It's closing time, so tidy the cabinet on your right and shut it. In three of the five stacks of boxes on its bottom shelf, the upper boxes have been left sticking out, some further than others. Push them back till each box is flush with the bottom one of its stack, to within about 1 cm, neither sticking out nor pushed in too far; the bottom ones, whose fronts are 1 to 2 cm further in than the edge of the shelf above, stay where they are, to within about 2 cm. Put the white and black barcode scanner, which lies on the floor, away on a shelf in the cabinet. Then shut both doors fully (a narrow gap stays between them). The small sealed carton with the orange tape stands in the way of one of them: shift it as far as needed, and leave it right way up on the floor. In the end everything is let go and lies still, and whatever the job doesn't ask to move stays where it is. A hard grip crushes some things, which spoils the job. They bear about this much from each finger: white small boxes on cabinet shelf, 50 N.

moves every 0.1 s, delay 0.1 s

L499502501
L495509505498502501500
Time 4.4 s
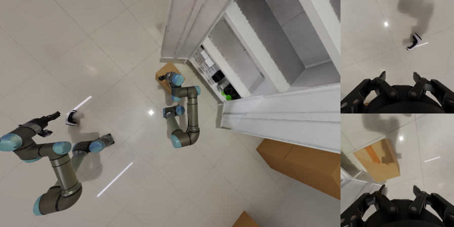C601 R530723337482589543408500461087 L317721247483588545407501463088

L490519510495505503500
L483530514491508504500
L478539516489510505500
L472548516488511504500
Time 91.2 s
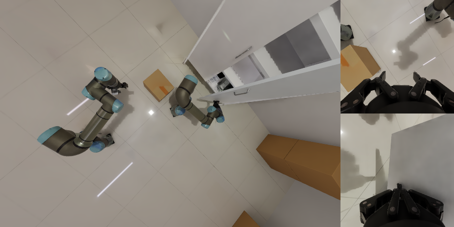C601 R691762287529568568497430571000 L434729303500600500401500484087

R500499516497500495500
R500500516497500495500
R500500516497500495500
R500500517497500495500
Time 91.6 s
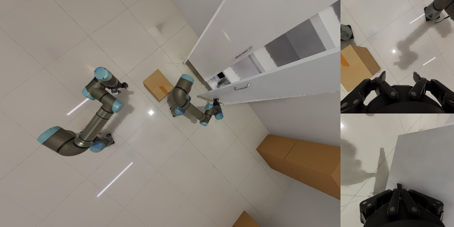C601 R691762293534568565493433574000 L434729303500600500401500484087

R500499517497500495500
R500500517496500495500
R500500516496499495500
R501500516496499495500
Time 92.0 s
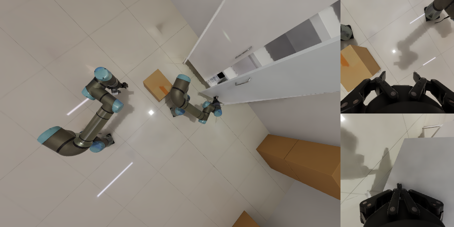C601 R692762299539568562488437576000 L434729303500600500401500484087

R501500515497499495500
R502500516497500495500
R502500517496500495500
R502500517496500495500
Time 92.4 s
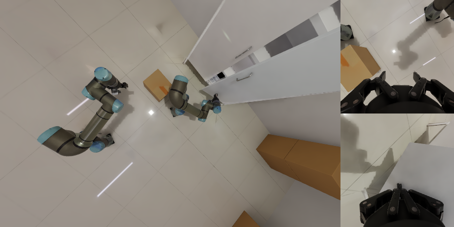C601 R692762305543568560483441579000 L434729303500600500401500484087

R502500516496499496500
R502501515497499496500
R503501516496499496500
R503500516496499496500
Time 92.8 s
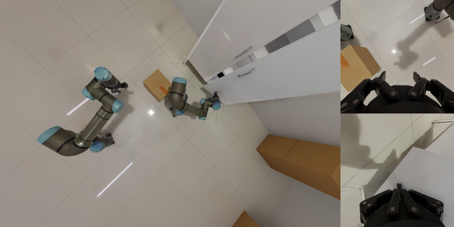C601 R693762310546568557479446581000 L434729303500600500401500484087

R503500516496499496500
R504499515496499495500
R504499515496500495500
R503500516496499496500
